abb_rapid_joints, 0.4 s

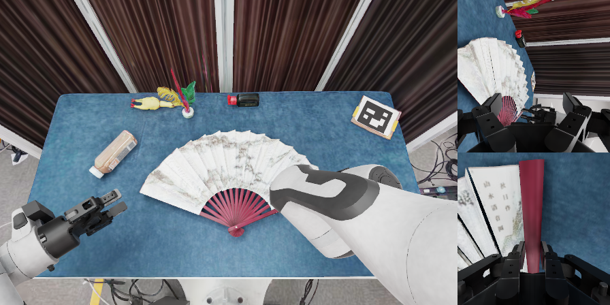R joints 9 11 4 -153 54 170 -19, 416 -184 46, 12 19 -97, -90 -39 -19, 21. L joints 25 -4 17 -167 -86 103 31, 358 262 188, 65 -73 -21, 11 -19 98, 79. Camera 242 1 779, 39 3 -92, 6 -100 -1
T_ROB_R: MoveAbsJ [8.7,11.0,4.3,-153.3,53.7,169.7,-18.6], vmax, fine, tool0;
T_ROB_R: g_MoveTo 20.9;
T_ROB_L: MoveAbsJ [25.4,-3.6,17.0,-167.3,-86.3,102.6,31.2], vmax, fine, tool0;
T_ROB_L: g_MoveTo 79.3;

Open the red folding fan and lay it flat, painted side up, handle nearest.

T_ROB_R: MoveAbsJ [8.6,12.8,4.9,-152.3,54.4,170.7,-19.5], vmax, fine, tool0;
T_ROB_R: g_MoveTo 0.0;
T_ROB_L: MoveAbsJ [25.7,-7.3,17.2,-168.1,-84.4,103.2,28.3], vmax, fine, tool0;
T_ROB_L: g_MoveTo 85.0;
